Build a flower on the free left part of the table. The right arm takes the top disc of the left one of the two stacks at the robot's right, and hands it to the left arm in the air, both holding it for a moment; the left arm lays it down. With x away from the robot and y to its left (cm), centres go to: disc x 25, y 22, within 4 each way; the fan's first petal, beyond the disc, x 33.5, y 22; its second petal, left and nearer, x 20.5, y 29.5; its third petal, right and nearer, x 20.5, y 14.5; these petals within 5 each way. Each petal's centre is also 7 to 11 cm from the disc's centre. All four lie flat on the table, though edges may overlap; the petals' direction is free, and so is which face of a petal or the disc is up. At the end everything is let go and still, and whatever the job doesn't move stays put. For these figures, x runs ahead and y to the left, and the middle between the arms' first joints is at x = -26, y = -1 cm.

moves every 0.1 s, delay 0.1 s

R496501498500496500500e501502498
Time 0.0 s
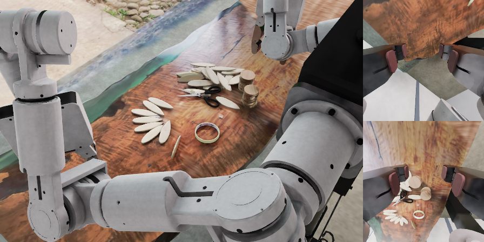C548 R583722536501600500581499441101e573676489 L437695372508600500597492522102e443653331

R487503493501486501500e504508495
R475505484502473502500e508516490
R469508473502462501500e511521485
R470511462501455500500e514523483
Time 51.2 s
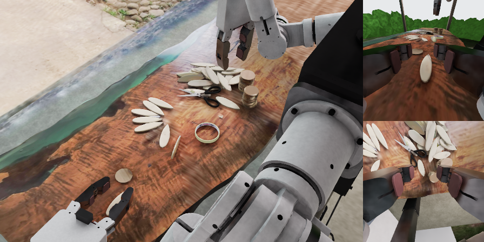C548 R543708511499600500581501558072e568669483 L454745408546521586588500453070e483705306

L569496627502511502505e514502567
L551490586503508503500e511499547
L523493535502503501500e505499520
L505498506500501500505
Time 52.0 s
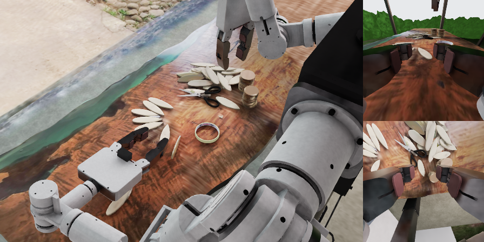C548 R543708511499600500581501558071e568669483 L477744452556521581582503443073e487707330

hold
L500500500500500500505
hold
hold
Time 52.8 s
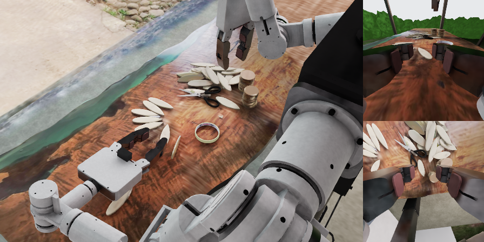C548 R543708511499600500581501558073e568669483 L477744452556521580582503443070e487707330

hold
hold
L500499500500500500507
hold
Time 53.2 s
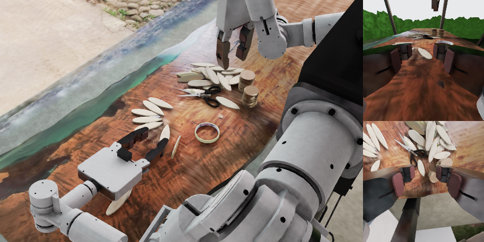C548 R543708511499600500581501558071e568669483 L477744452556521580582503443073e487707330

hold
L500500500500500500507
hold
hold
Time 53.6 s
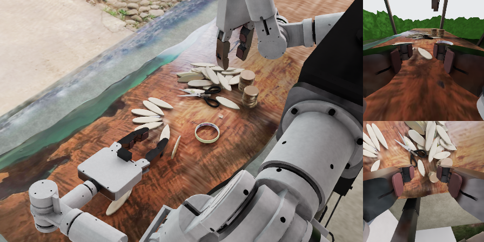C548 R543708511499600500581501558075e568669483 L477744452556521580582503443069e487707330

L499500500500500500508
hold
hold
L501500500500500500507
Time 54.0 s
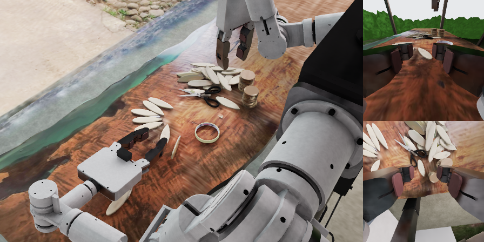C548 R543708511499600500581501558075e568669483 L477744452556521580582503443071e487707330

hold
hold
L500500500500500500508
hold
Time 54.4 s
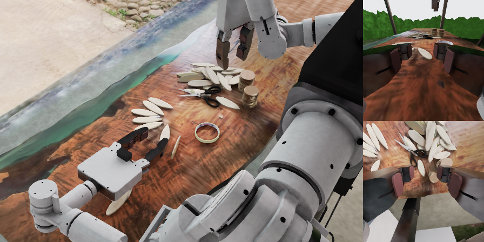C548 R543708511499600500581501558075e568669483 L477744452556521580582503443072e487707330

hold
L500500500500500500507
hold
hold
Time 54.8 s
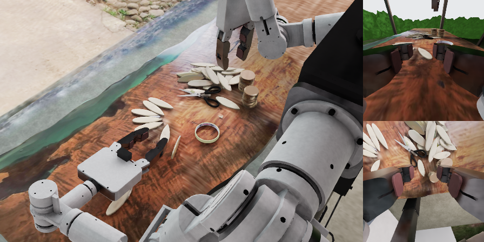C548 R543708511499600500581501558074e568669483 L477744452556521580582503443068e487707330

L500500500500500500507
hold
hold
L500501500500500500492
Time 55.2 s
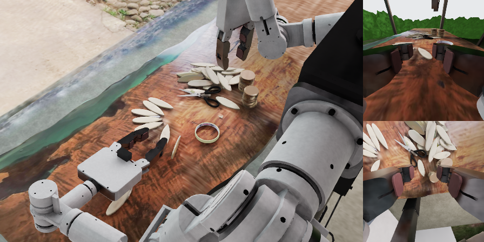C548 R543708511499600500581501558073e568669483 L477744452556521580582503443070e487707330

L501502500500500500484
L502502500
L502502500500500500509
L501502499
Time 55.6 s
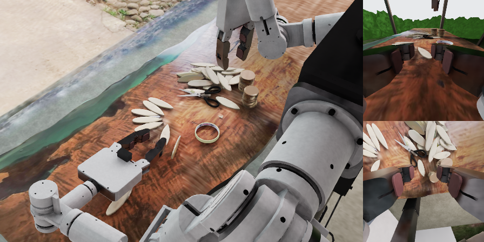C548 R543708511499600500581501558073e568669483 L477745452556521580582503443057e487707329

L501502499
L502502500500500500508
L502502500
L502502500
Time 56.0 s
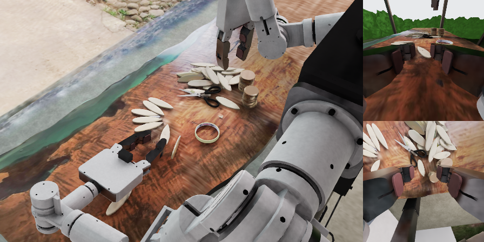C548 R543708511499600500581501558072e568669483 L478745451556521580582503443052e488707329

L501502500500500500508
L501502499
L502502499
L502502500500500500508
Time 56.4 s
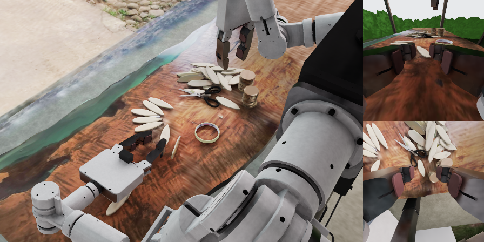C548 R543708511499600500581501558072e568669483 L478746451556521580582503443055e488707329

L502502500
L502502500
L502502500500500500509
L501502500
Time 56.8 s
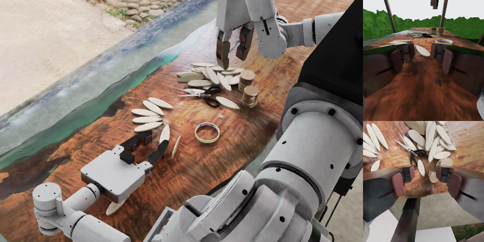C548 R543708511499600500581501558072e568669483 L479747451556521580582503443059e489708329

L500502500
L500502500500500500507
L500502500
L500503500
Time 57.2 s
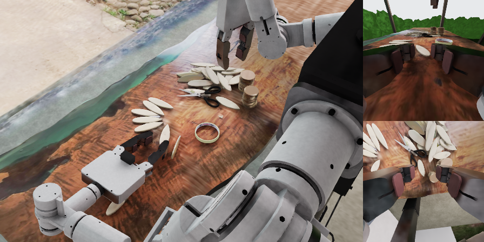C548 R543708511499600500581501558072e568669483 L479748451556521580582503443054e489708329

L500503500500500500507
L500502500
L500502500
R500500501500500500505 L500502500500500500506
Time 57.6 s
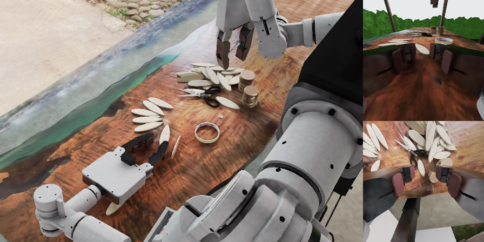C548 R543708511499600500581501558073e568669483 L479749451556521580582503443054e489708329

hold
L500502499
L500503500
L500503500
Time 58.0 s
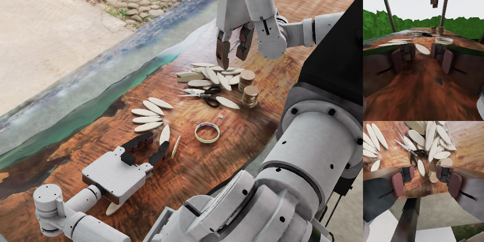C548 R543708511499600500581501558074e568669483 L479749452556520581582503443056e489708329

hold
hold
L500500500
hold
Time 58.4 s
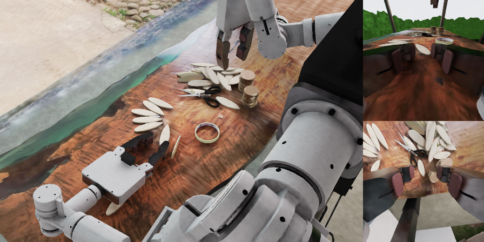C548 R543708511499600500581501558075e568669483 L479749452556520581582503443056e488708329

L500500499
L500499499
hold
hold
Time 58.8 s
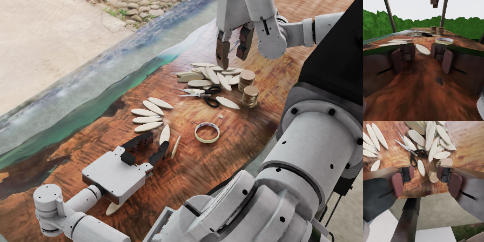C548 R543708511499600500581501558075e568669483 L479749452556520581582503443057e489708329

hold
hold
hold
hold
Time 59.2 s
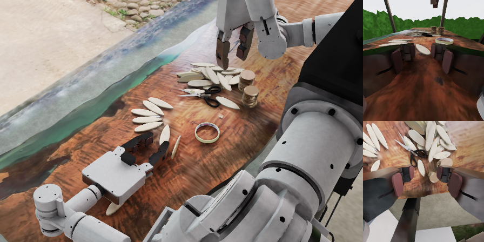C548 R543708511499600500581501558075e568669483 L479749452556520581582503443057e489708329

L502500503
L504500506
L505500506
L504499506
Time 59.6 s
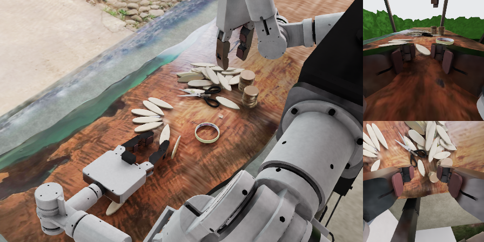C548 R543708511499600500581501558074e568669483 L480749453555521581582503443056e489708330

L504500506
L503500505
L500500503500499500496
L497500502500498500500
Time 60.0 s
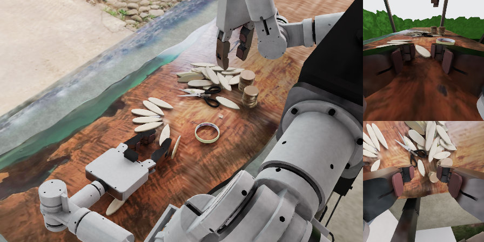C548 R543708511499600500581501558075e568669483 L481749455556521581582503443056e490708331

L496500502500498500507
L497501502500498500500
L497501502
L498500502500498500500
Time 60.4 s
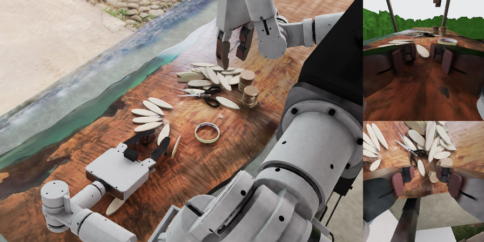C548 R543708511499600500581501558072e568669483 L480749456553521582583503445052e492709331

L497500501
L498501501
L498501501500499500495
L498500501500498500500
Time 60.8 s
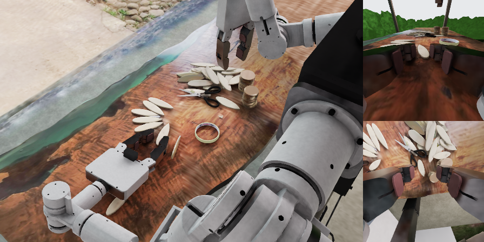C548 R543708511499600500581501558072e568669483 L479749457552521583584503446046e493709330

L498500501500498500507
L499501501
L498501502500498500500
L498501502
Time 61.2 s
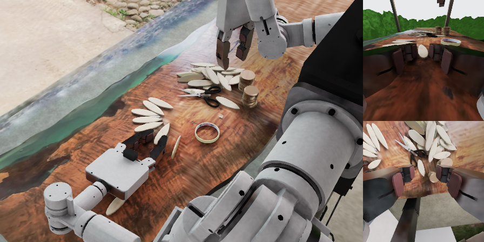C548 R543708511499600500581501558071e568669483 L478749457550521584586503449045e494710330

L499501501
L498501501500499500500
L498500501500498500500
L499501501
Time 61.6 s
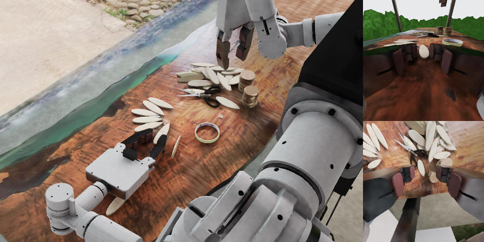C548 R543708511499600500581501558072e568669483 L478749458548520585587503450045e496711330

hold
hold
hold
hold
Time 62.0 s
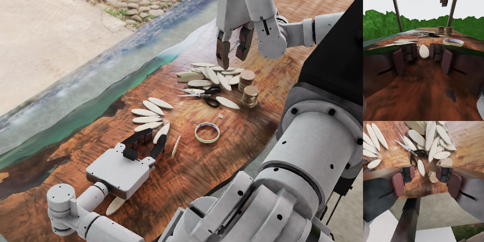C548 R543708511499600500581501558072e568669483 L477749458548521586587503451045e497711330

hold
hold
hold
hold
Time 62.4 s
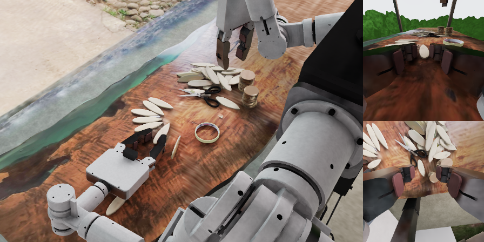C548 R543708511499600500581501558073e568669483 L477749458548521586587503451045e497711330

hold
hold
hold
hold
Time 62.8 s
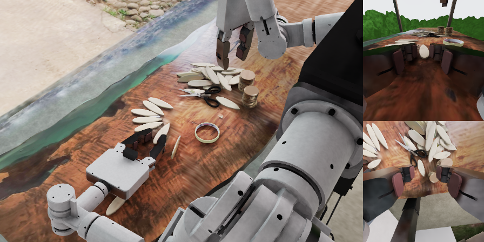C548 R543708511499600500581501558074e568669483 L477749458548521586587503451045e497711330

hold
hold
hold
hold
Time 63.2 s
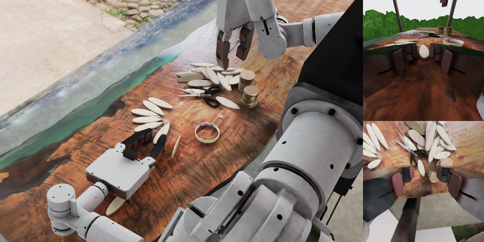C548 R543708511499600500581501558075e568669483 L477749458548521586587503451045e497711330

hold
L503500501500498500500
L506500502500497500500
L506502502
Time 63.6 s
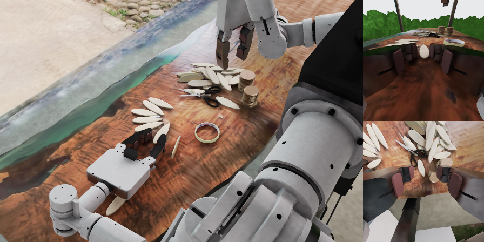C548 R543708511499600500581501558075e568669483 L477749458546521587588503453045e499712330

L503502502
L501502501500500500488
L501501500500500500489
L500501500500500500508
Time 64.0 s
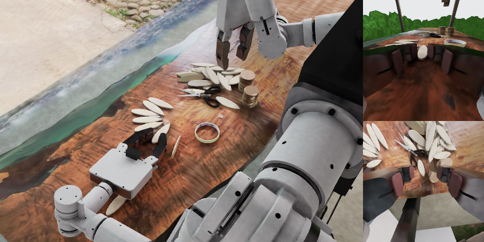C548 R543708511499600500581501558075e568669483 L478749459545520587589503454032e501713330

hold
L500500500500500500508
hold
L500501500500500500507
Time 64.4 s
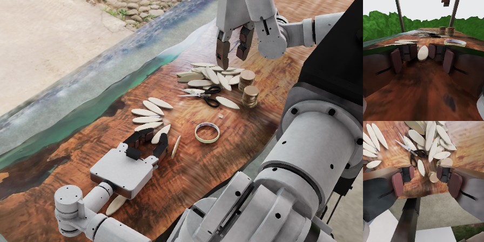C548 R543708511499600500581501558075e568669483 L479749459545520587589503454031e501713330

hold
L500500500500500500506
hold
L500500499500500500506
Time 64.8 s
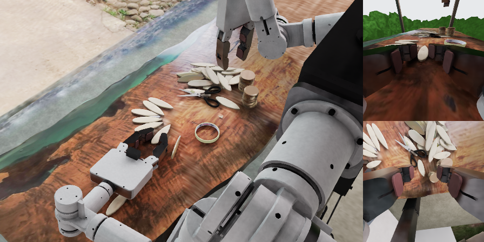C548 R543708511499600500581501558074e568669483 L479749459545520587589503454031e501713330

L500500499500500500505
hold
hold
hold
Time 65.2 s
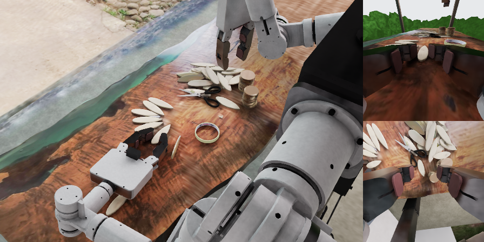C548 R543708511499600500581501558073e568669483 L479749459545520587589503454032e501713330

hold
hold
hold
hold
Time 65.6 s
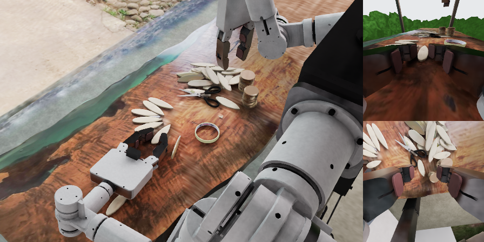C548 R543708511499600500581501558072e568669483 L479749459545520587589503454032e501713330

hold
hold
hold
hold
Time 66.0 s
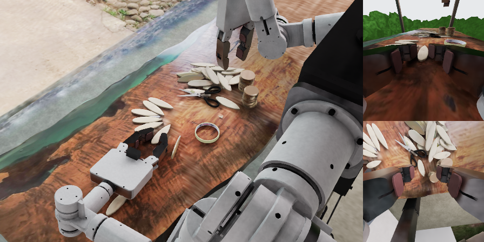C548 R543708511499600500581501558072e568669483 L479749459545520587589503454032e501713330

hold
hold
hold
hold
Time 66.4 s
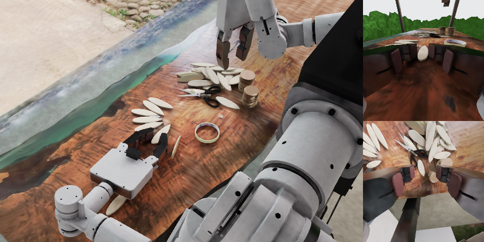C548 R543708511499600500581501558072e568669483 L479749459545520587589503454032e501713330

hold
hold
hold
hold
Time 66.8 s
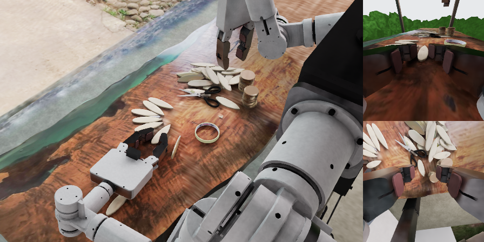C548 R543708511499600500581501558072e568669483 L479749459545520587589503454032e501713330

hold
hold
hold
hold
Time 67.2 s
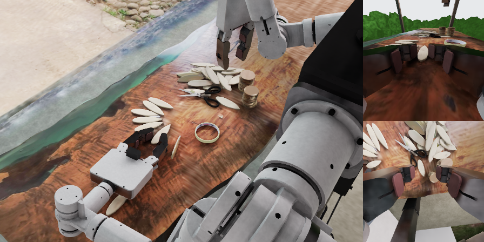C548 R543708511499600500581501558072e568669483 L479749459545520587589503454032e501713330

hold
hold
hold
hold
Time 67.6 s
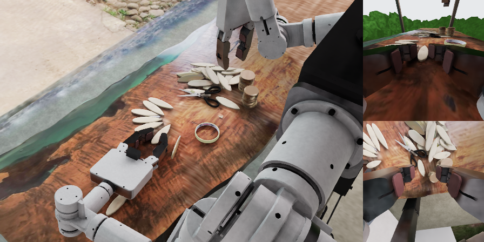C548 R543708511499600500581501558073e568669483 L479749459545520587589503454032e501713330

hold
hold
hold
L500501500
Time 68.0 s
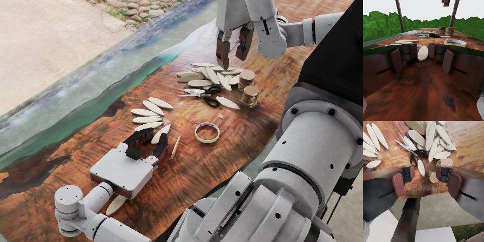C548 R543708511499600500581501558073e568669483 L479749459545520587589503454032e501713330

hold
L500500500e499501493
L500499500e499502492
L500496499
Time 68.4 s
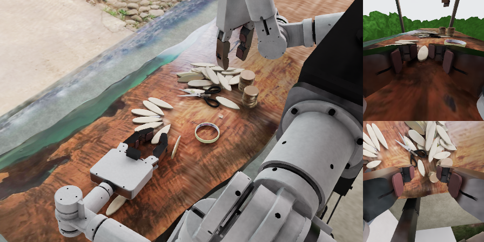C548 R543708511499600500581501558074e568669483 L479749459545520587589503454032e501713329

L499491499
L497480494
L495471490
L496482494
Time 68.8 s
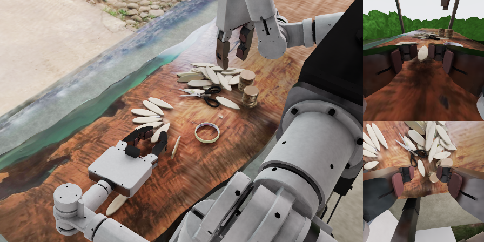C548 R543708511499600500581501558075e568669483 L478744458545520587588502453032e501713327

L498495498
L500500500
hold
hold
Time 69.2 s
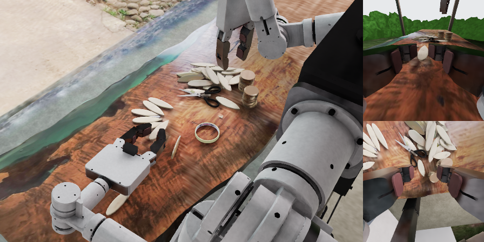C548 R543708511499600500581501558075e568669483 L477740457545520587589503454032e501713326

hold
hold
hold
hold
